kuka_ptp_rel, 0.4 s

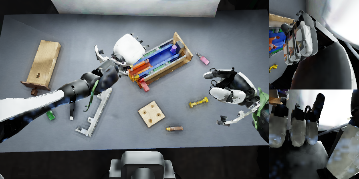R joints -88 -51 61 16 74 51, 374 -213 213, 31 75 59, -84 -7 54, 51, tips 38 110 71, 40 35 79, 25 72 4, 39 72 -9, 55 69 -26. L joints 32 -81 76 -29 -23 109, 521 33 71, -5 -43 -90, 74 -62 26, 72, tips 24 -121 73, 30 -26 75, 17 -69 6, 32 -69 -7, 46 -70 -20. Camera 155 8 867, 29 2 -96, 0 -100 -2

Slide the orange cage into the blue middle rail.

R: GRIP(58.1)
L: PTP_REL {A1 1.29, A2 2.57, A3 -1.67, A4 3.42, A5 -0.17, A6 -3.45}
L: GRIP(73.5)
